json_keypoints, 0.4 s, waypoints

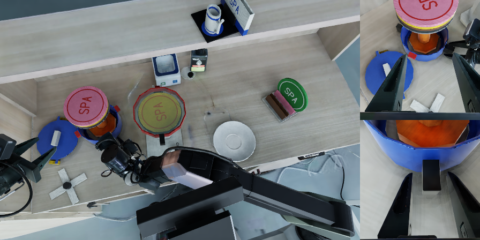R 412 148 20, 80 26 -55, 31 -95 0, 36. L 392 278 222, 62 -61 -50, -71 -70 -1, 50. Camera 140 0 792, 34 -12 -93, -32 -95 0
{"right": {"points": [316.6, 116.3, 85.9, 403.5, 174.1, 20.4, 420.9, 121.1, 20.5]}, "left": {"points": [318.3, 351.8, 281.9, 367.3, 253.5, 222.2, 417.0, 302.9, 222.7]}}

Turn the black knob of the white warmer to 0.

{"right": {"points": [234.3, 12.6, 117.1, 305.0, 84.0, 45.8, 339.6, 43.4, 61.1]}, "left": {"points": [318.3, 351.8, 281.9, 366.9, 253.1, 222.2, 417.4, 303.2, 222.7]}}
